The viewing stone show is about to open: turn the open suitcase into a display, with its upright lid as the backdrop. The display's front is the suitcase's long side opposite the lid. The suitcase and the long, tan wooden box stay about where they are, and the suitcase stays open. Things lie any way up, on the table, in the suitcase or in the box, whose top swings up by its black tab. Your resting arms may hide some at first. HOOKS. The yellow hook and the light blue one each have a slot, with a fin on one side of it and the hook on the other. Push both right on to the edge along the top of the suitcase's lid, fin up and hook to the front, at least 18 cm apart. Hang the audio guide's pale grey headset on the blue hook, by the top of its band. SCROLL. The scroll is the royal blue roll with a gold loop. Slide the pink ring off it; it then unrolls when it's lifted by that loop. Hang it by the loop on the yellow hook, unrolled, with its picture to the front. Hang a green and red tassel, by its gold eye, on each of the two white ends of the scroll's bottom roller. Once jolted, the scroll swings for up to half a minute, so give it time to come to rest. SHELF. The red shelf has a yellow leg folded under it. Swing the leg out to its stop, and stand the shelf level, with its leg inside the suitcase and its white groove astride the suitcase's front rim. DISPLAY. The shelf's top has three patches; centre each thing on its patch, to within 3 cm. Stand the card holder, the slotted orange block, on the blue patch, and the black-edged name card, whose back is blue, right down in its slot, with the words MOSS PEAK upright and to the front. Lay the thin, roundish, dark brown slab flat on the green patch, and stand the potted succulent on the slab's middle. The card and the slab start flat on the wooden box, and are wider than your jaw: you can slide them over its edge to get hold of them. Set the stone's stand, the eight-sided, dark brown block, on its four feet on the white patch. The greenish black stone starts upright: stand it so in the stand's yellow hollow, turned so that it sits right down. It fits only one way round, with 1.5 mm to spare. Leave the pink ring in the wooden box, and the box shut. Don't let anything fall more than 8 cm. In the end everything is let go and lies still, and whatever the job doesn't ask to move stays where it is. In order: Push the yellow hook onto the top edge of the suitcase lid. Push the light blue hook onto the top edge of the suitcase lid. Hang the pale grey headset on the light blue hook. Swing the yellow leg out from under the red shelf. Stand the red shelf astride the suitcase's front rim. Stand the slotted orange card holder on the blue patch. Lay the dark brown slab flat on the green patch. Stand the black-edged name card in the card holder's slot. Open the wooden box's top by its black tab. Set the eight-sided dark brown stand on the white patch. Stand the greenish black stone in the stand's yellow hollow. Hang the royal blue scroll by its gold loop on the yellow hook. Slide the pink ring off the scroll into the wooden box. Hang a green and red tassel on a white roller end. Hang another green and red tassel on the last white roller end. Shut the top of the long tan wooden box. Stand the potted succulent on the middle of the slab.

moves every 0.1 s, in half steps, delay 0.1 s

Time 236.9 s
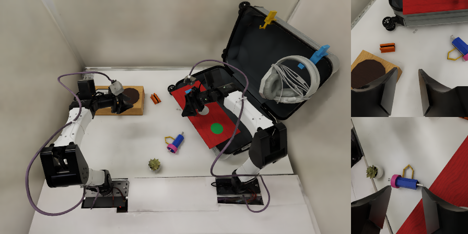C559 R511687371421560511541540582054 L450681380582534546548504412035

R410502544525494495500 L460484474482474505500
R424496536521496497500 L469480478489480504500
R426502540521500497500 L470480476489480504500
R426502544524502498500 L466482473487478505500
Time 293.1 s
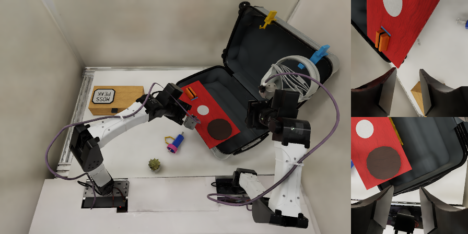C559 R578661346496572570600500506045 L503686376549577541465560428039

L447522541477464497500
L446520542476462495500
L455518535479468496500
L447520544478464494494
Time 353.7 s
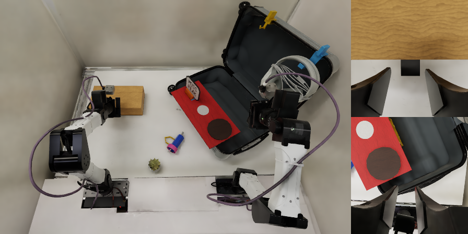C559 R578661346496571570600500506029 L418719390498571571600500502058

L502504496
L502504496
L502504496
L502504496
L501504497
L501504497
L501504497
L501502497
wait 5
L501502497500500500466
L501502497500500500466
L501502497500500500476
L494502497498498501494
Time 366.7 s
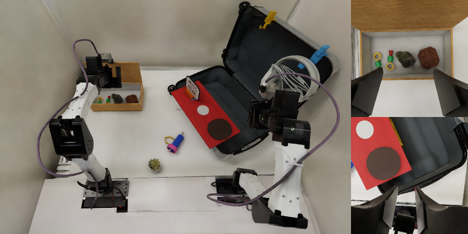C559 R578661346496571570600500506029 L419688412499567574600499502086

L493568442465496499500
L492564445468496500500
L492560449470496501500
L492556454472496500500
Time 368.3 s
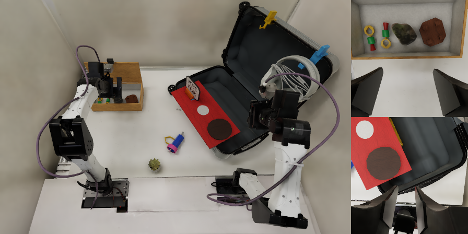C559 R578661346496571570600500506029 L418698400500581559600498503086

L500510500
L499508503
L499508503
L501506502
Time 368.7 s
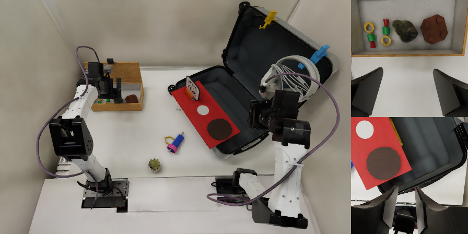C559 R578661346496571570600500506029 L418699400499581558600499503086

L501506502
L501506502
L502506503
L502506503
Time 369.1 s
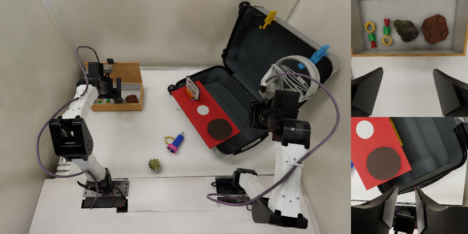C559 R578661346496571570600500506029 L418699400499581558600499504086

L502504503
hold
L504498502
L501496502
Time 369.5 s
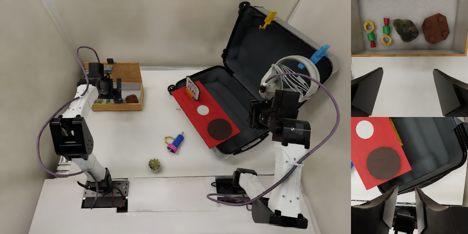C559 R578661346496571570600500506029 L418700400499582558600499504086

L501498502
L501498502
L501498502
L501498502
hold
L511506512502494499490
L519516521499490498490
L528530537499480498475
L534542548497472499482
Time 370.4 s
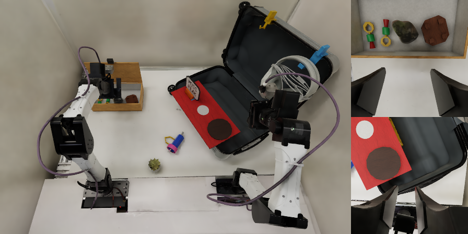C559 R578661346496571570600500506029 L420703401497582557600499506071

L531538558502466499470
L527524568506462499482
L521514569509460500476
L518508564509462500488
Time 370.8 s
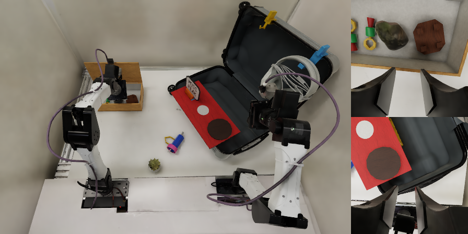C559 R578661346496571570600500506029 L427712408490585552598500518039

L512506553507466501492
L503498537507474501500
L501496530505478502500
L500494525504482500500
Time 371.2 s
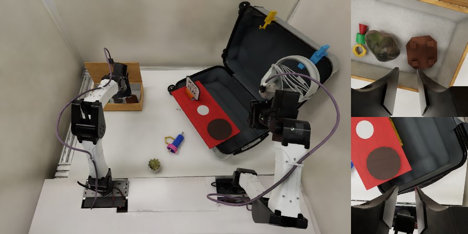C559 R578661346496571570600500506029 L430716413484584552596500529030

L503494526504484500500
L504498523503486501500
L504500519501486502500
L504498519501486502500
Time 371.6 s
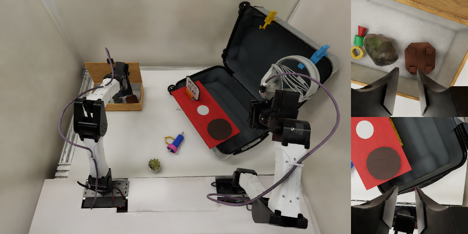C559 R578661346496571570600500506029 L430717417482583552594499535030

L503498517501486502500
L500496512499488503500
L497494506499490503500
L493492504499492503500
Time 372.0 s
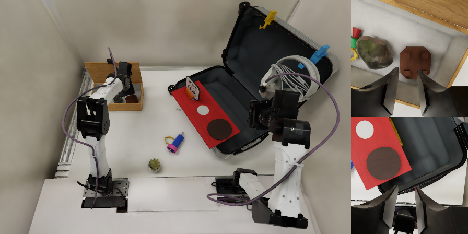C559 R578661346496571570600500506029 L432719419480583552592499538030

L492490502
L494490501
L494490501
L494490501
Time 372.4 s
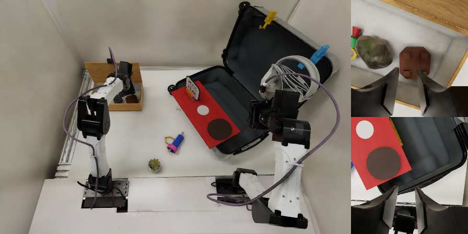C559 R578661346496571570600500506029 L432718419479583551592499540030

L496496500
hold
hold
hold
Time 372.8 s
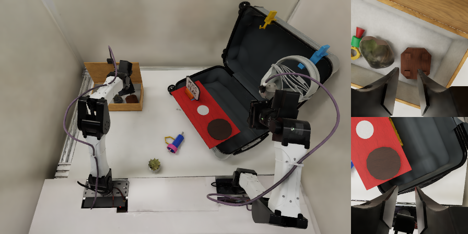C559 R578661346496571570600500506029 L431717419477583551591500541030

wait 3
L496504505
L489512509
L486522512502498499500
L484528516
L484526516
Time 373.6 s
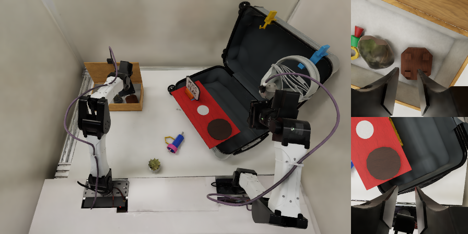C559 R578661346496571570600500506029 L431720419477584550591501541030

L483522514
L485520513
L487522510
L488526507
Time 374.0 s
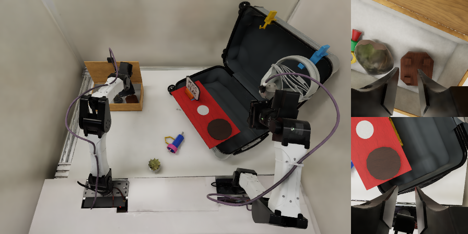C559 R578661346496571570600500506029 L430722421477583551591500542030

L489530504
L488532500
L487530498
L486524496
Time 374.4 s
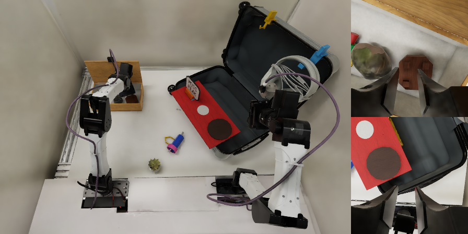C559 R578661346496571570600500506029 L430724422477583551591500542030

L486518496
L488516495
L488516495
L490516494
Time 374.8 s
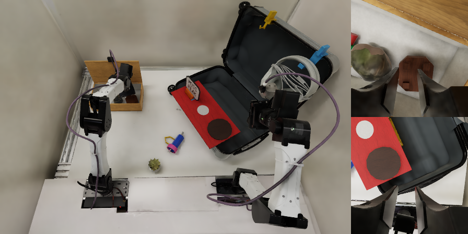C559 R578661346496571570600500506029 L430724422477583551591500542030

L491512496
L495506498
hold
hold
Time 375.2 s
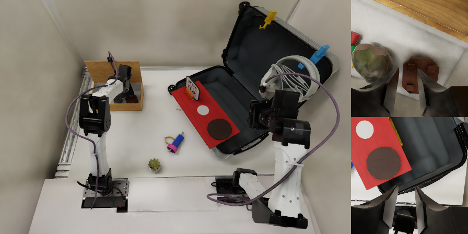C559 R578661346496571570600500506029 L428726422476583551590500543030

L504500500
L503502498
L503500498
hold
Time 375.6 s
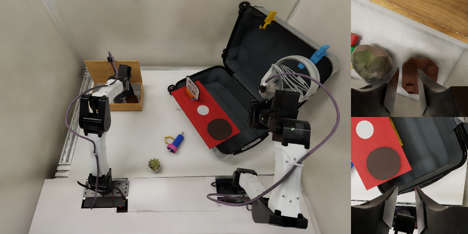C559 R578661346496571570600500506029 L428726421477583551591500542030

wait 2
L506502499
L510504497500502500500
L511510496
L513514495500504500500
L514512497
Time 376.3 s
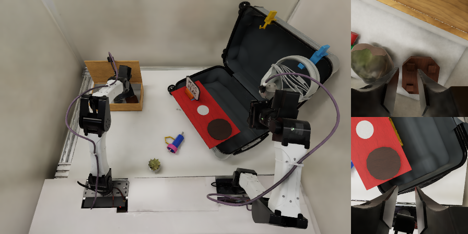C559 R578661346496571570600500506029 L428728421477583550591500542030

L513512499
L513510502
L512514500
L500500500500500500500
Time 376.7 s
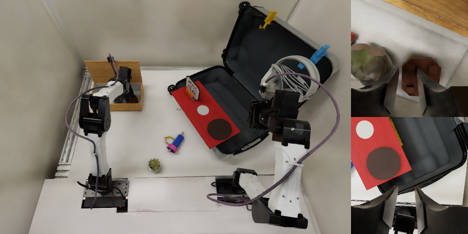C559 R578661346496571570600500506029 L429729421477583551591499541030

L500500500
hold
L505500497
L504502500
L505504502
L505504502500500500469
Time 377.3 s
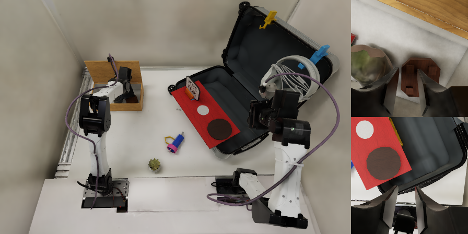C559 R578661346496571570600500506029 L429729421477583552591499541030

L505502502500500500469
L504504500498500501481
L503504501498500501488
L503504501498500501488
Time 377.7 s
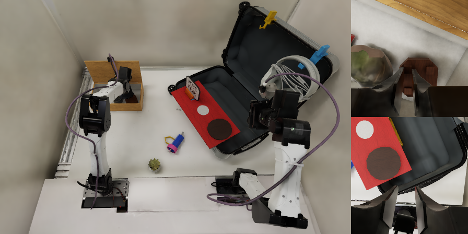C559 R578661346496571570600500506029 L429729421478582552591499541013

L503504501498500501488
L503504501
hold
hold
hold
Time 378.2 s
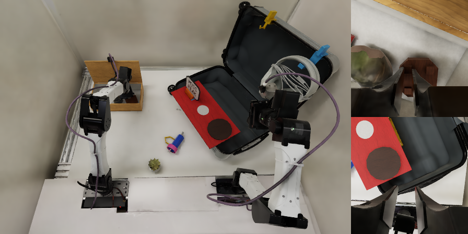C559 R578661346496571570600500506029 L429729422478583552591499541013

hold
L499502498
L498502497
hold
L499502498
L499502498
hold
L496502498
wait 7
L501490497
L501478497
L501460497
L501440497
L503422501
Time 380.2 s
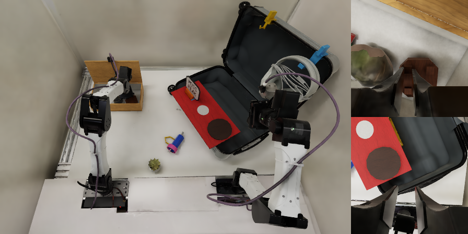C559 R578661346496571570600500506029 L429728420477584549591501541013

L502406508506500499490
L501398511511500499490
L502392508511500499490
L502406508511500499490
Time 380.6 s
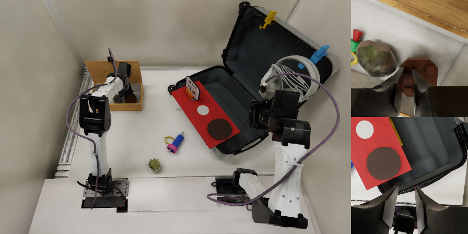C559 R578661346496571570600500506029 L429722420477586546591503541013

L503416510512500498490
L503430510515500498490
L502438508515500498490
L502438512515500498490
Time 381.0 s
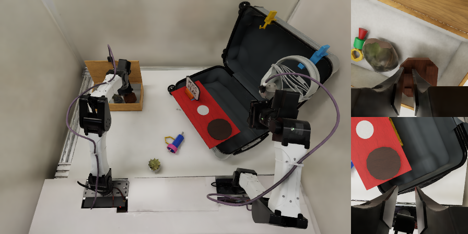C559 R578661346496571570600500506029 L429719419477586545591503541013

L502438512517500497490
L502438512515500498490
L501442513515500498490
L502458512512500498490
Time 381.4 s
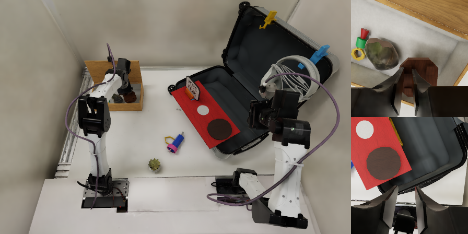C559 R578661346496571570600500506029 L429714420477584549591501541013

L500482509506500499490
L500504504
L500512504
L502512503
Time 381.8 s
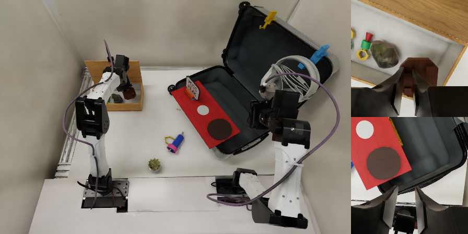C559 R578661346496571570600500506029 L429710421477582552591499541013

L502512503
L502512503
L500512504
L499512503
L501512502
L501512502
L502514499
L500512500
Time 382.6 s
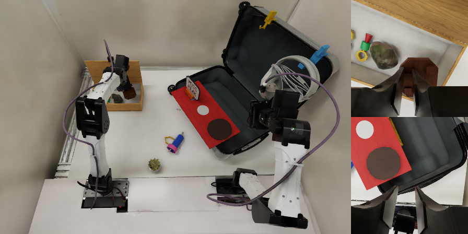C559 R578661346496571570600500506029 L429711421477582552591499541013

L502506499
hold
hold
hold
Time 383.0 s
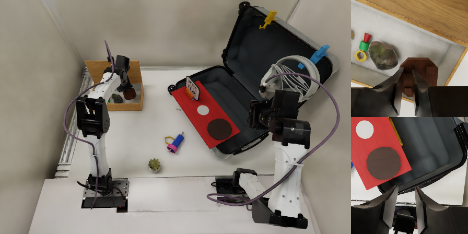C559 R578661346496571570600500506029 L429712421477583551591500541013

R488496511500502509500 L501484493
R474492524501504518500 L502468487
R455486539504506532510 L513446483505498493490
R442478556506510543510 L523428480508496486490
R434468567508512551514 L540414482516494472490
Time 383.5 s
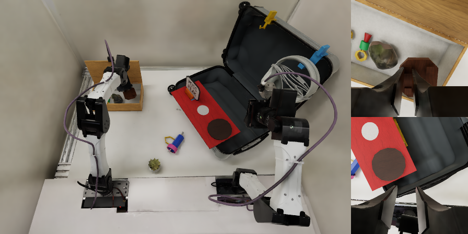C559 R574662349491572569600509504039 L430711421478583551591499541013

R428460571511514556507 L557398486524494461490
R423452571510514559512 L569392491528492452490
R419450569510514559507 L577400493528492448490
R417444565508514560512 L581418493524494445490
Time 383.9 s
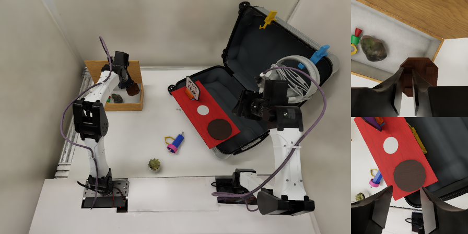C559 R564661358478570568594533497052 L437699421489580560588479544013

R417444565506514559507 L582432490520494443490
R417444565502514561511 L583438488517496440490
R416444566500514560507 L582432486517496437490
R414444563500512560512 L583424485517498437490
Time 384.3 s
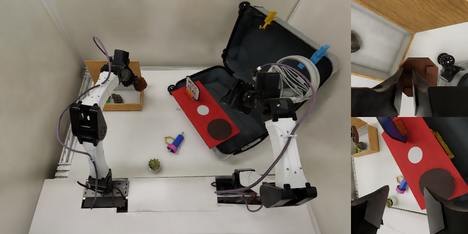C559 R553658367466565568583555489064 L448693421505576565578457545013

R413440561497512559507 L583418485516498436490
R413440558497512559511 L584416482514500435490
R413438558494512559507 L585418480511502434490
R412440556492510560512 L582420474509504435490
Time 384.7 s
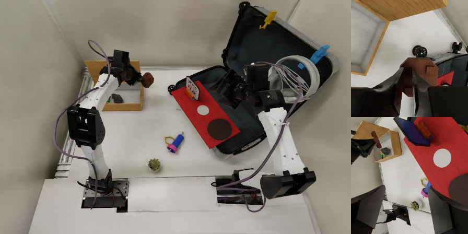C559 R540655374455559567566573480077 L458686420522569569562435544013

R411440555491510558507 L580420471506506434490
R412440552490508559506 L578416467505508435490
R410440549489508557500 L578412463504510434490
R409440547487506558500 L576410459502512435490
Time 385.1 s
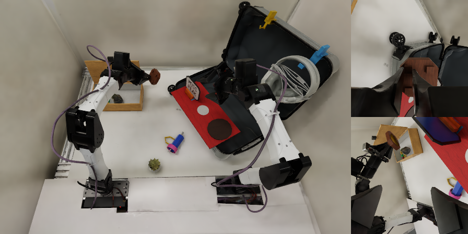C559 R528653381444554564546584470085 L468680418539560570543421544013

R408440545484506557500 L576410455500514436490
R407442543484504557500 L572410452499516436490
R411444541483504555500 L569410447497518437490
R434448530490502543500 L550426454497516451490
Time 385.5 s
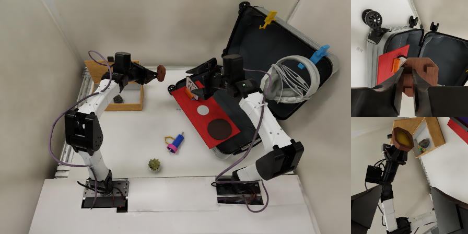C559 R515651387435547559525587458085 L478672415556549567522414545013

R440450525489502538500 L543428455496516456490
R446450522492502534500 L537432456498516460490
R445454520492500534500 L535436453497518463490
R453460518493498529500 L529442454498516469490
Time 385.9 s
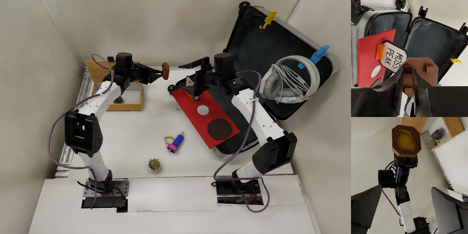C559 R506650390429542557511586450085 L484667411566541562509413548013

R470464512498500522500 L525444456499516470490
R484462509503500514500 L524446457500514475490
R490460503507498512500 L522450458501514477490
R492464502508498509500 L520452459502514478490
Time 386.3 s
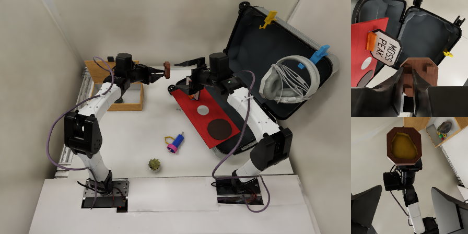C559 R503650392428541556506584446085 L487664410572536560502414551013

R494466501508498507500 L518454458500514479490
R494468501508498507500 L516456459500514479490
R494472501507498505500 L516454459501514481490
R496480500506498503500 L512458461502512483490
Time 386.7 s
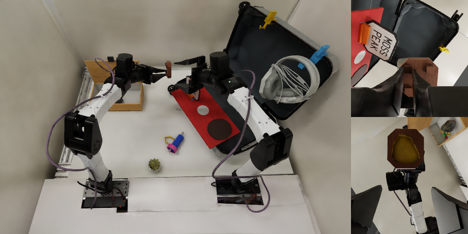C559 R503646392426537556504586448085 L489662408576532557497415552013

R497492499 L510462465504512486490
L505468468504510491490
L504470470505510493490
R500504500 L504472470505508493490
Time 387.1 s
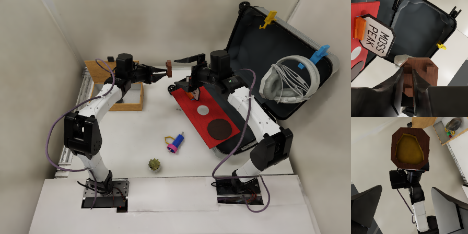C559 R503645392426536557503586450085 L490660407577531556495415553013

R500504500 L504472470505508493490
R500504500 L501474474504508495490
R500504500 L502480483505506497490
L501492493
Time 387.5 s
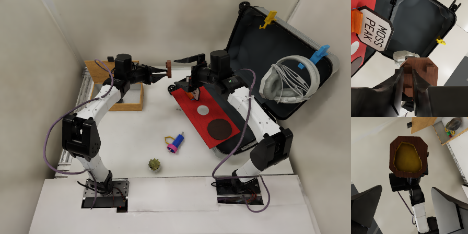C559 R502645392426536557503586450085 L490657403580527554494414551013

hold
R500504500 L499508503
R500504500 L499510503
L499508503
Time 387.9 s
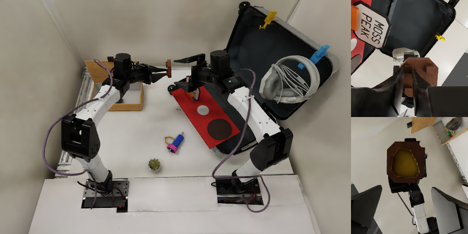C559 R502645392426536556503586450085 L490656403580526553494414551013

L499508503
L499508503
R501504502 L499506503
L499506503
L499506503
L499506503
L499506503
L499506503
L499506503
L501506502
L501506502
L499506503
L499504503
L499504503
L501504502
R496502505499502498500 L499504503
R492504509498504497500
R487504517500506496500
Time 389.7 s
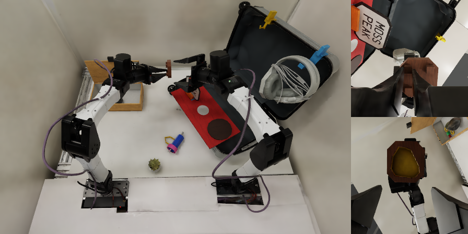C559 R502646393426537556504586449085 L490656403580527554495414551013

R483500519502508496500
R483498519503508498500
R484498521502506499500
R484496521
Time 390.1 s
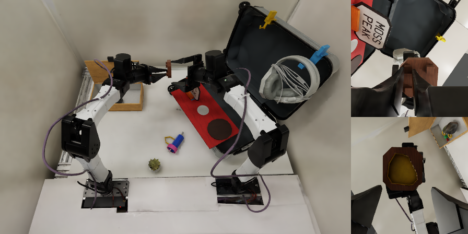C559 R499648395428539557505586448085 L490656403580527554495414551013

R486494520
R487494514
R488490511
R487486514505502504500
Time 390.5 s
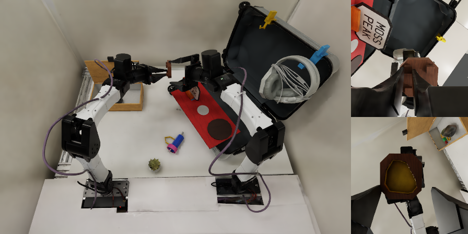C559 R497650397429541557506585448085 L490657403580527554495414551013

R486486515505502504500
R489484513505502504500
R493480508506502506500
R496478505506502506500
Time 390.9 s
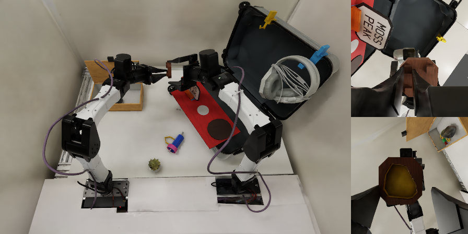C559 R496651398429541557506585447085 L490657403580527554495414551013

R496478505506502506500
R496478505506502506500
R498478504507502505500
R498478504507502505500
R499482503505502504500
R500486500
